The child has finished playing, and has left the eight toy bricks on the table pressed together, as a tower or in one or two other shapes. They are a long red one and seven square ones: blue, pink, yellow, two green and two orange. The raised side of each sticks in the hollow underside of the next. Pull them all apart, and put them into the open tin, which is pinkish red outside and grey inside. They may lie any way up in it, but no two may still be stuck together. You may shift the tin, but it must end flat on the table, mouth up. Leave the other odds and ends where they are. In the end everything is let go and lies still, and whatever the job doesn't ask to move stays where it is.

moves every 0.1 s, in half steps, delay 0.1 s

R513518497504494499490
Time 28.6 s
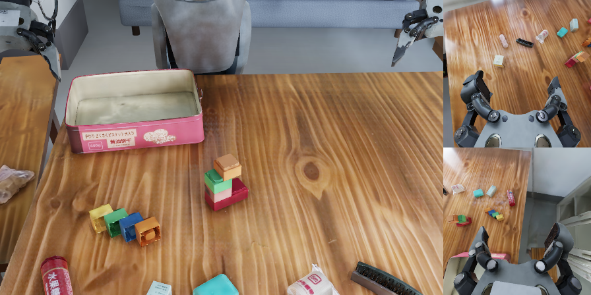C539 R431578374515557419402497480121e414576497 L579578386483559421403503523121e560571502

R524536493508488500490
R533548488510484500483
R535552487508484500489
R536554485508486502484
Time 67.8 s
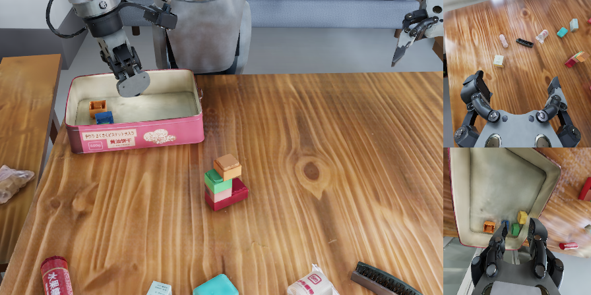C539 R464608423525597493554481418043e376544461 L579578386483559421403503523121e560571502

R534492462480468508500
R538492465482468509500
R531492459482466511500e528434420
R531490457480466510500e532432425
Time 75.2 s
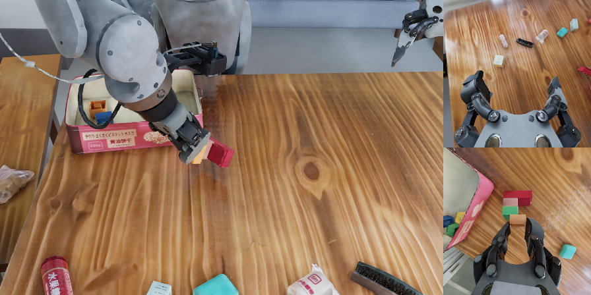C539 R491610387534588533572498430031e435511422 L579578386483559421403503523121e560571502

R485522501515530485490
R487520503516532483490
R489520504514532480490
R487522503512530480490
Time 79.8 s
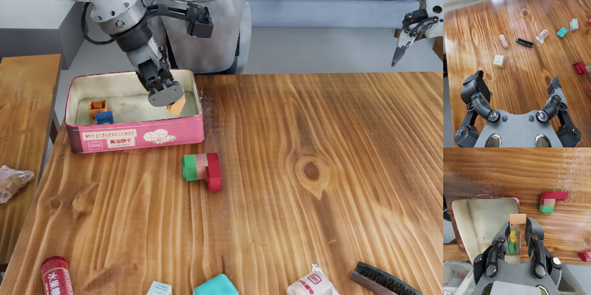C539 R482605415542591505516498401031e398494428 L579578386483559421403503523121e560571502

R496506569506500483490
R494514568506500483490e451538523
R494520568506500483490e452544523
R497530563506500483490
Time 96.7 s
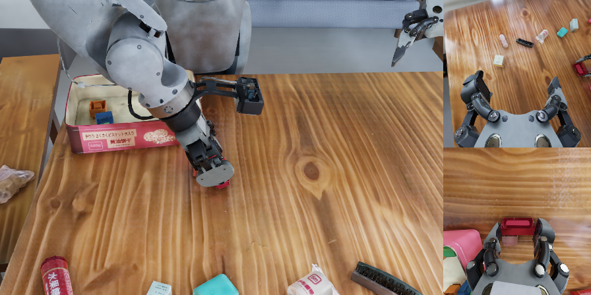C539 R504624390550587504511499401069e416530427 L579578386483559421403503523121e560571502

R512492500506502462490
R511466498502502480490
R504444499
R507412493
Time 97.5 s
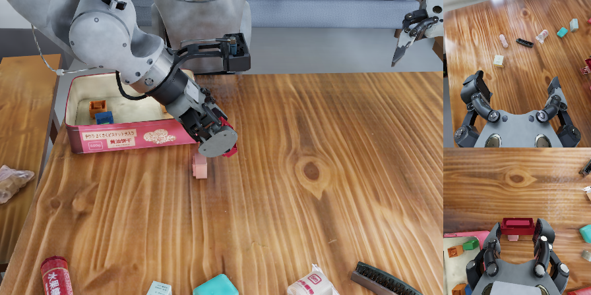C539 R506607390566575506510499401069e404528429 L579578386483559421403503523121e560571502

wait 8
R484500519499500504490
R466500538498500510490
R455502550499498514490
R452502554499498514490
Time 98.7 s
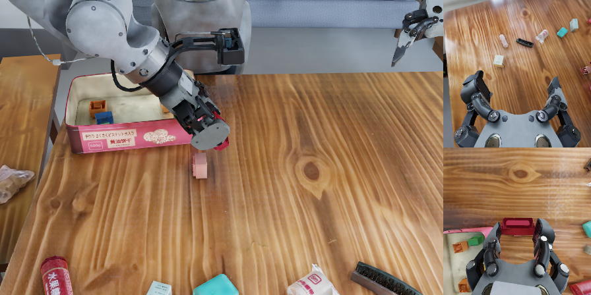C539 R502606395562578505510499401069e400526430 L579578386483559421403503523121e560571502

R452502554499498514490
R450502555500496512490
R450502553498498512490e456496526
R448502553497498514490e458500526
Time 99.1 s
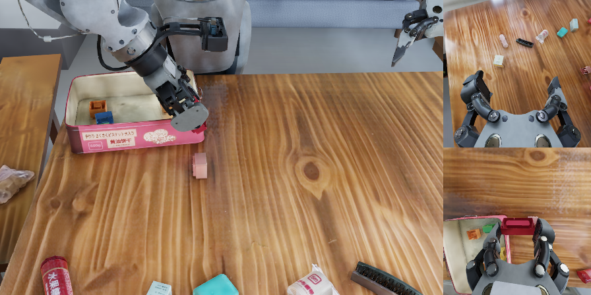C539 R492607405554584506512499401069e391523434 L579578386483559421403503523121e560571502

R454502556500498512490
R454502554500498512490
R452504556499498514490
R452504554497498514490
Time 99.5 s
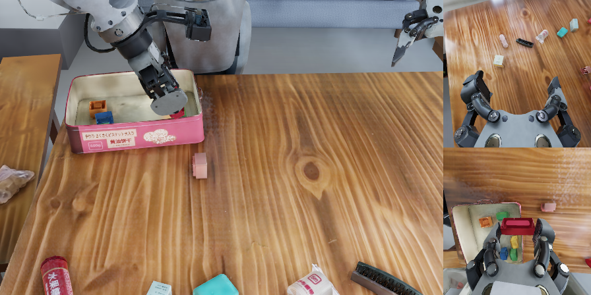C539 R483607416546589505514499401069e384522438 L579578386483559421403503523121e560571502

R452508554499498514490
R452514554499498514490
R457526550498498512490e476512526
R460536547500498512490e483518523
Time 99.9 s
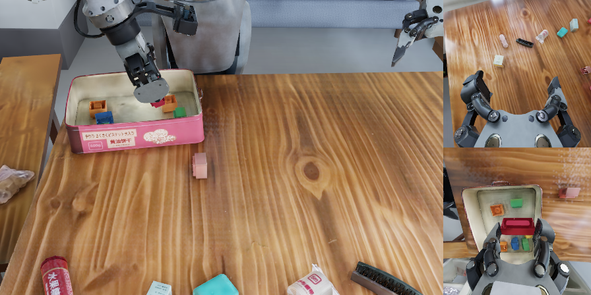C539 R473609426536593504515498401069e378521442 L579578386483559421403503523121e560571502

R477528534502500509490
R485528523501498506490
R486534520501498506490
R485536522501498506490
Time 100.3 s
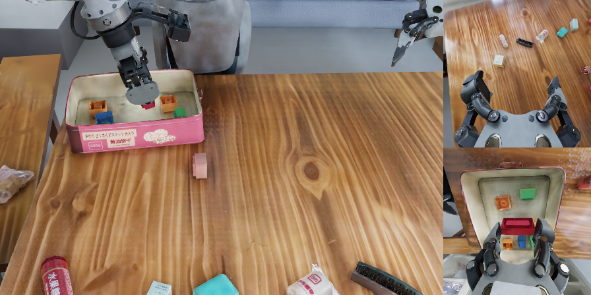C539 R468614431531595504516498401069e377523445 L579578386483559421403503523121e560571502

R489530514501500506490
R493526513501500506490
R494522511501498506490
R496520511501498506490
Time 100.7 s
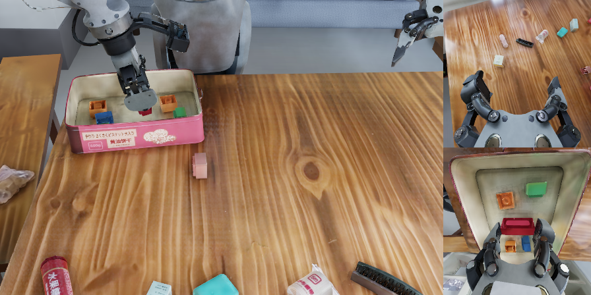C539 R466620434527596504517499401069e378525445 L579578386483559421403503523121e560571502

R494518509
R496518509499498504490
R496514507
R497512505501500504514
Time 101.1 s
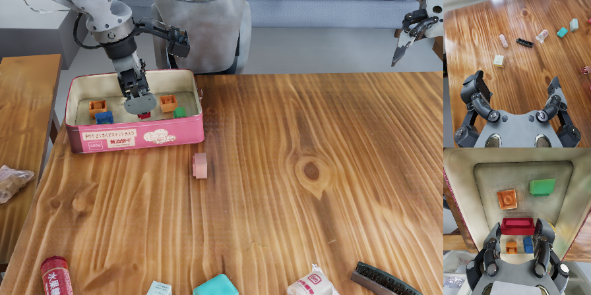C539 R466622435524597503518499402069e379526444 L579578386483559421403503523121e560571502

R497512505502500502511
R499508506500500500508
R499506506
R499504504
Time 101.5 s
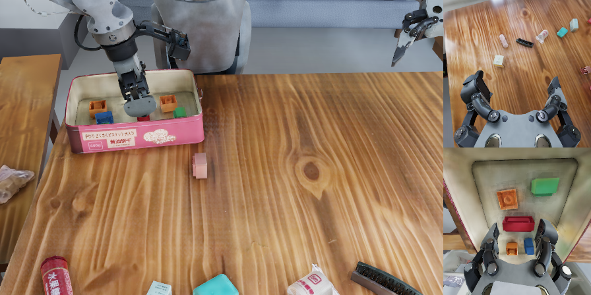C539 R465623435523597503518499402079e379527444 L579578386483559421403503523121e560571502

R499504504
R499504504
R499504504
R500502502
hold
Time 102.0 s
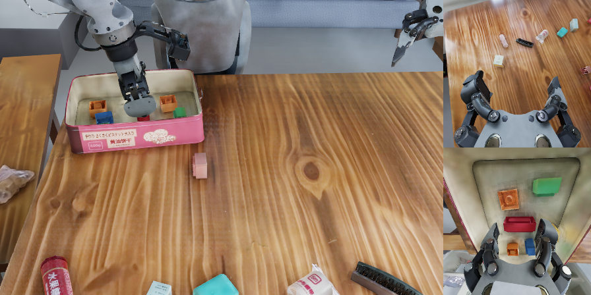C539 R465624436523597503518499402079e379527444 L579578386483559421403503523121e560571502

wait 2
R500466498
R500434498
R515424475
R527436457498502498500
R538462442499502496494
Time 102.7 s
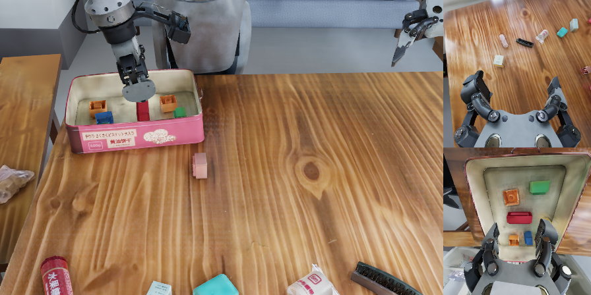C539 R466614434523597505517501401079e379523443 L579578386483559421403503523121e560571502

R544484435497502493494
R546494436497502493493e533516478
R545496438499502494495e535518479
R544498442501504494493
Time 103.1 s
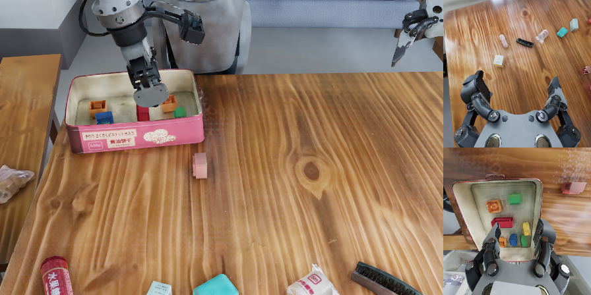C539 R474610422527596503516499401071e384523439 L579578386483559421403503523121e560571502

R545498440501504496495
R547498440501502494494
R547498440499502494500
R545502440499504496494
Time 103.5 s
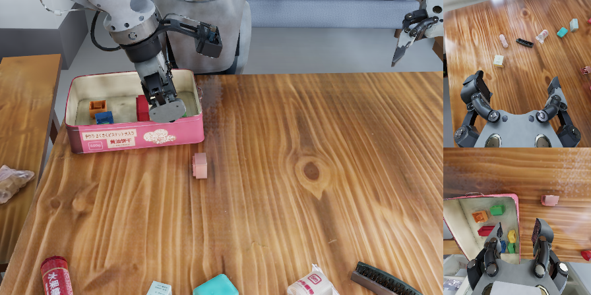C539 R483611411530595504513500401063e392526434 L579578386483559421403503523121e560571502

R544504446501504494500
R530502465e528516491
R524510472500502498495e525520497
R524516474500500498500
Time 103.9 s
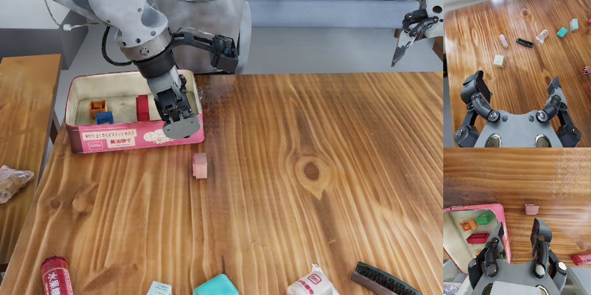C539 R489612401533594503511500401058e399528431 L579578386483559421403503523121e560571502

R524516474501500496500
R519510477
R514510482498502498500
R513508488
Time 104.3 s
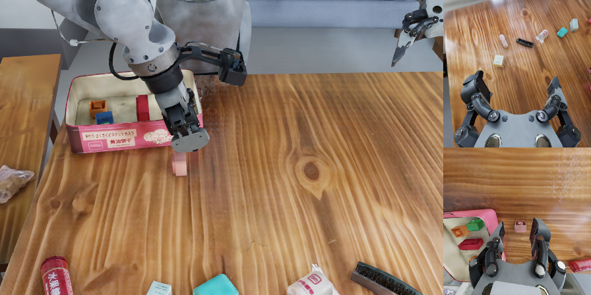C539 R493615397534594503511500401055e404530430 L579578386483559421403503523121e560571502

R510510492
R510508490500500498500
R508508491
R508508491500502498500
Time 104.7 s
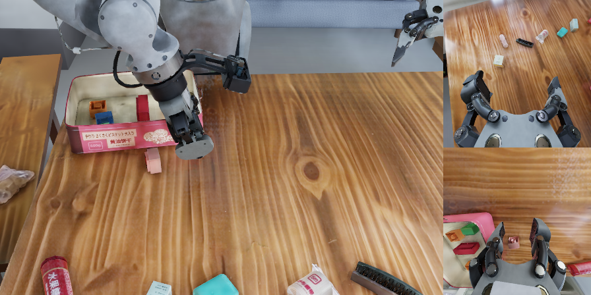C539 R495617395535594503510499401054e406531430 L579578386483559421403503523121e560571502

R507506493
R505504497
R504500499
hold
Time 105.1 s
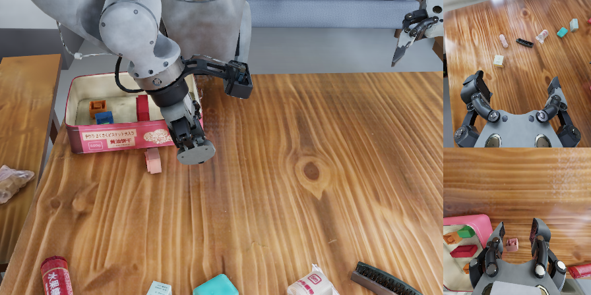C539 R495618394536593503509499400054e407532430 L579578386483559421403503523121e560571502

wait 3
R481498502500494498500
R460498506500488498500
R440500504500488502495
R436500503500488502495
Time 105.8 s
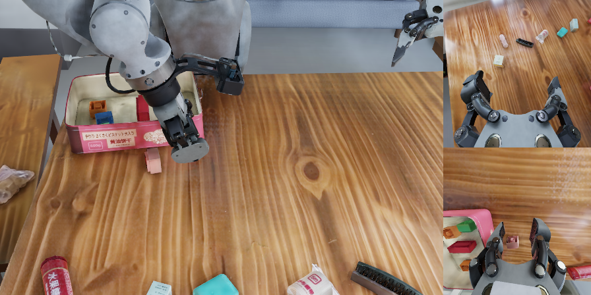C539 R491618395537593505515500401054e404531431 L579578386483559421403503523121e560571502

R438500506500488500500
R436500505500488500500
R446516505500490502500
R455532501500494502500
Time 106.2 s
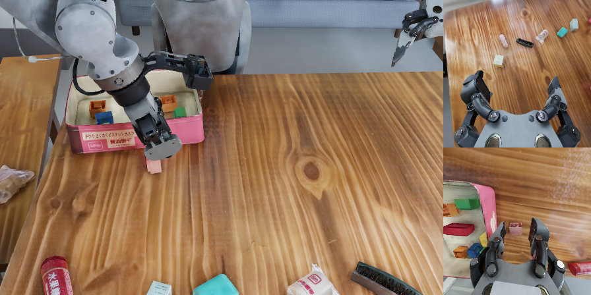C539 R480618396536593509525499403050e397530433 L579578386483559421403503523121e560571502

R474542505
R487548503
R497530504500500500469
R499512504500500500469
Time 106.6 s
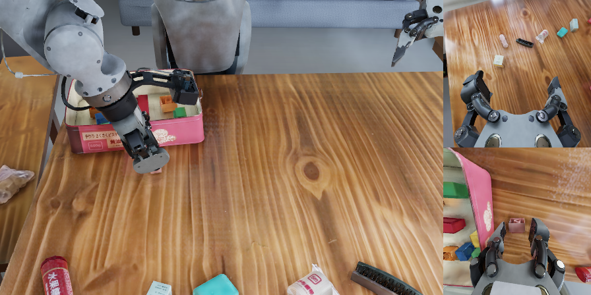C539 R475626396535593509527499404044e396532434 L579578386483559421403503523121e560571502

R500502500500500500481
R500502502500500500486
R498502502500500500486
R498502502500500500486
R498466502
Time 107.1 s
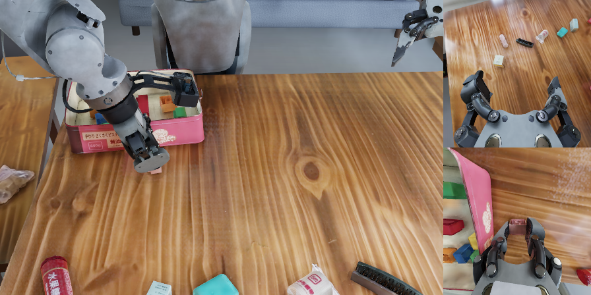C539 R475626397536593509527499404033e395532434 L579578386483559421403503523121e560571502

R498432502
R502404492
R502396490
R502432490
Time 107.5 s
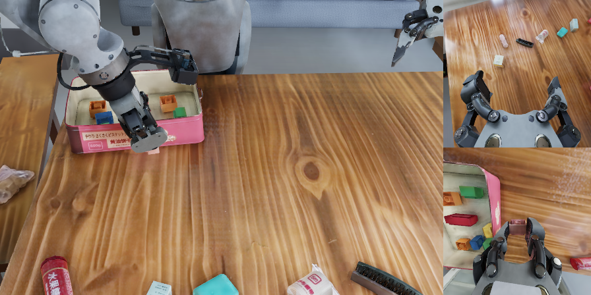C539 R475614398535593510527501404033e392527434 L579578386483559421403503523121e560571502

R502472490
R498496498
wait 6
R501498525500502498490
R502498551501504496490
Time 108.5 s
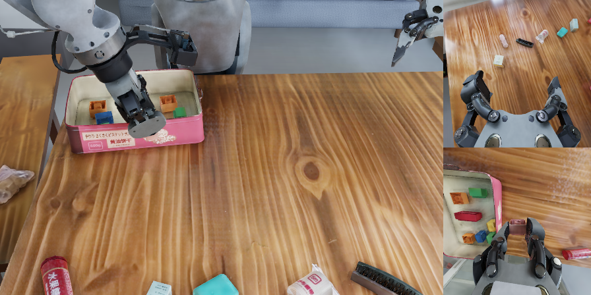C539 R475608397536593509526499404033e390524435 L579578386483559421403503523121e560571502

R500502569503504495490
R497506577503504495490
R494506578503504495490
R496506579503502495490
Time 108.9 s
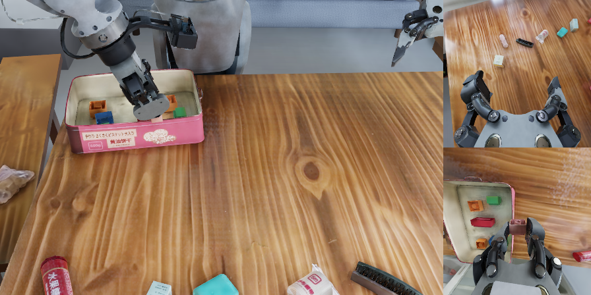C539 R476607410540591508523498403033e383524440 L579578386483559421403503523121e560571502

R497516575503504495490
R498524569503504495490
R497520546
R496528528503502496490e492522517
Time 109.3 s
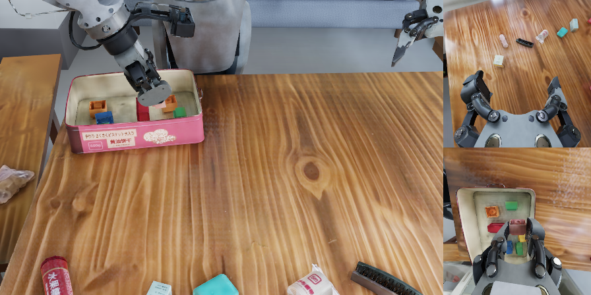C539 R476609423544590508521498402033e378526445 L579578386483559421403503523121e560571502

R499538516e497526516
R497542516504504499490
R498530510
R501526506501502496490
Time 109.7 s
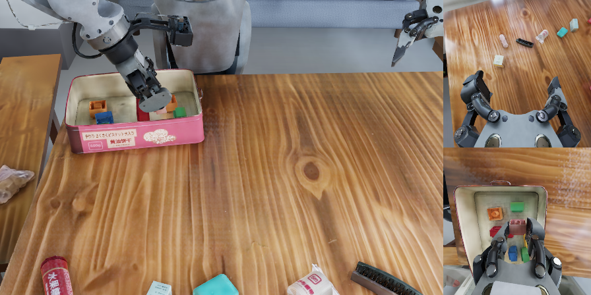C539 R475615425546589508519499402033e377530448 L579578386483559421403503523121e560571502

R501524506
R497524505
R498520502502502498490
R500518502
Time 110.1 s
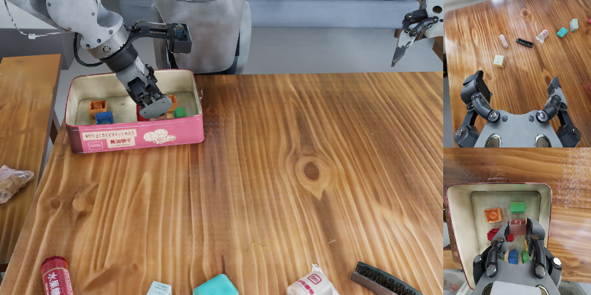C539 R476619426548587508518499402033e377531448 L579578386483559421403503523121e560571502

R499516504
R501514506500500500514
R499512504500500500511
R499510504502500500508
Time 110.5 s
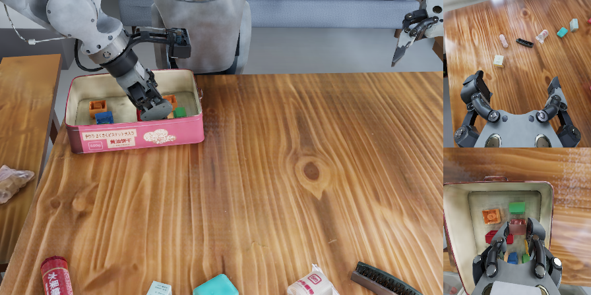C539 R476621426549587508518499402039e378532448 L579578386483559421403503523121e560571502

R499506504
R501504504
R501504504
R499504504
R499504504
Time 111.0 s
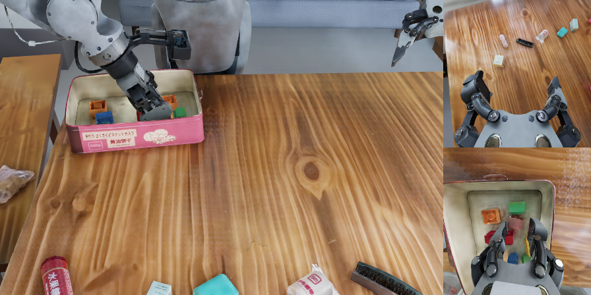C539 R476622426549587508518499402043e378533448 L579578386483559421403503523121e560571502

hold
hold
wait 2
R500472500
R500444500
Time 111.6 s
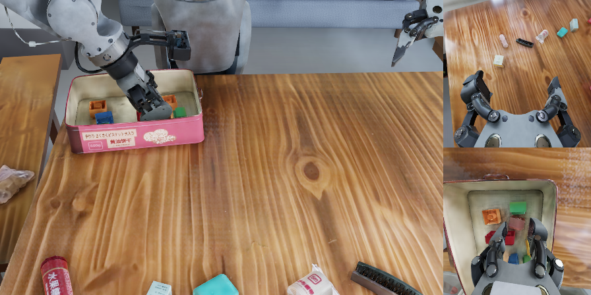C539 R475621427548587509518500402043e377532448 L579578386483559421403503523121e560571502

R493416482
R484406468
R466416444496502499522
R453432429496502499522
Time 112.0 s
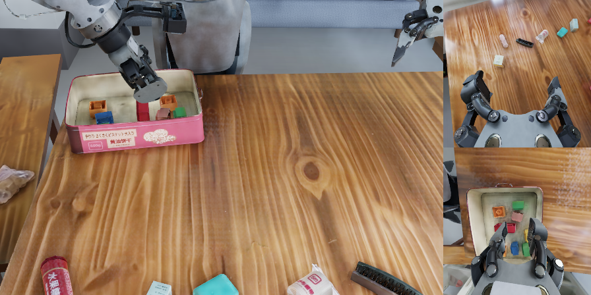C539 R473607424548587510518501402047e374526449 L579578386483559421403503523121e560571502

R450450425496502501532
R455460430496502501521
R461466441496502499512e493490507
R463466443498502500521e495492505
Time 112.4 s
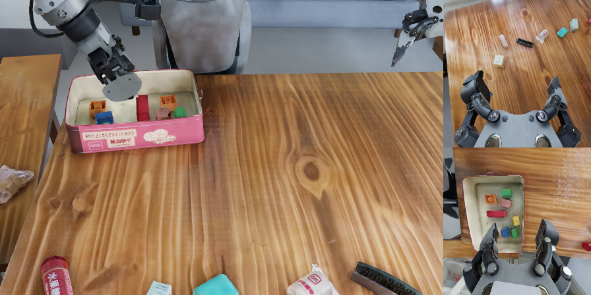C539 R465597412548587509519500402083e371521450 L579578386483559421403503523121e560571502

R465470450500502500519
R471474453498502502511
R475478460
R486486477
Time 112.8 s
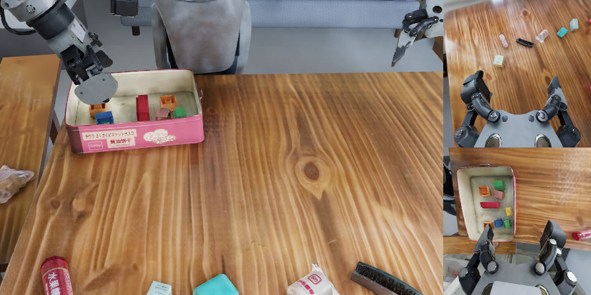C539 R458593404548587509518500402102e371519451 L579578386483559421403503523121e560571502

R490486480498502500519
R489486482498500500519
R488486479498502500512
R491488482
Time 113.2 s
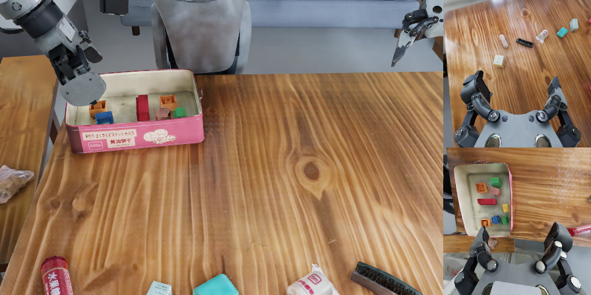C539 R456591401548587509518500402120e371518450 L579578386483559421403503523121e560571502

R491488484e501480494
R491488484e501480494
R489490483
R493490486
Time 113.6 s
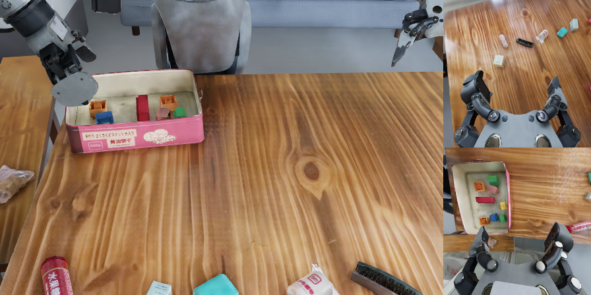C539 R454589398548587508517500401120e371516450 L579578386483559421403503523121e560571502

R497492493
R499496496
R500498498
hold
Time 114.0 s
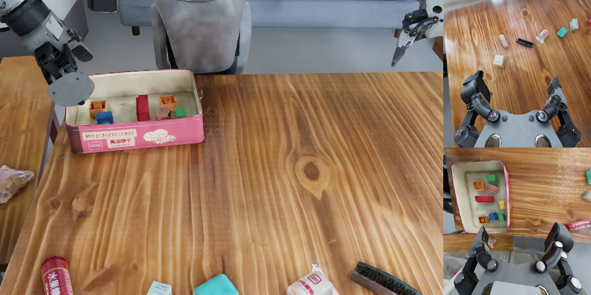C539 R453589397548587508517500401120e371516449 L579578386483559421403503523121e560571502

hold
hold
hold
hold
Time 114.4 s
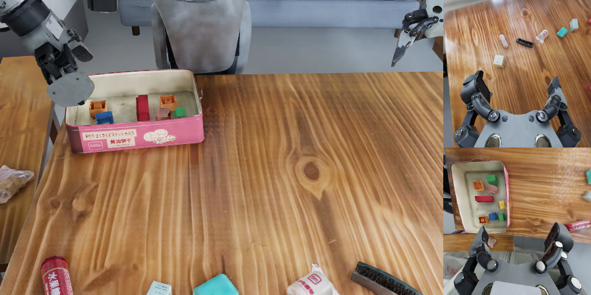C539 R453589397548587508517500401120e371516449 L579578386483559421403503523121e560571502

hold
hold
hold
hold
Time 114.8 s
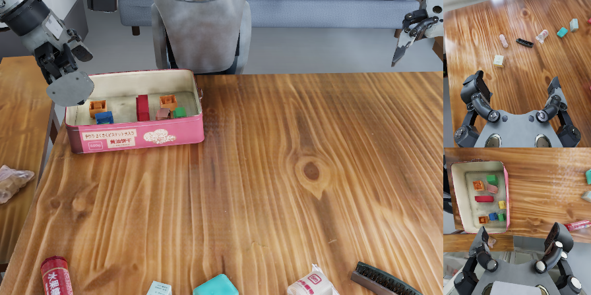C539 R453588397548587508517500401120e371516449 L579578386483559421403503523121e560571502

hold
hold
hold
hold
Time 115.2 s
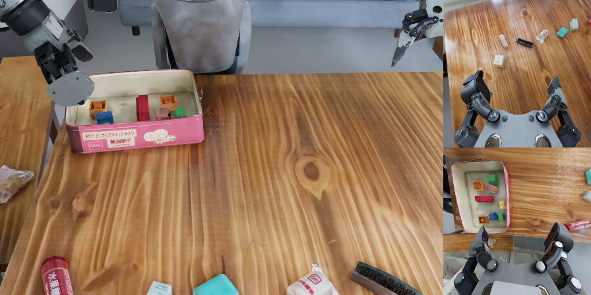C539 R454588397548587508517500401120e371516449 L579578386483559421403503523121e560571502

done
